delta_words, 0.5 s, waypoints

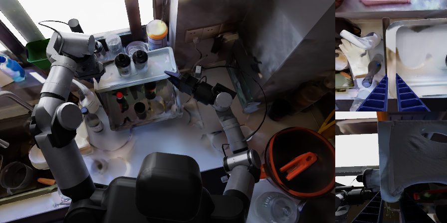R 9 905 549, -82 0 58, 0 100 -1, 27. L -301 890 497, -2 100 9, 97 0 24, 16. Camera 1215, 1 93 37, 100 -2 0

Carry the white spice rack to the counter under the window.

R right 1 down 16 away 2 tipaway 0 close 27 L right 1 down 19 away 3 tipaway 0 close 16
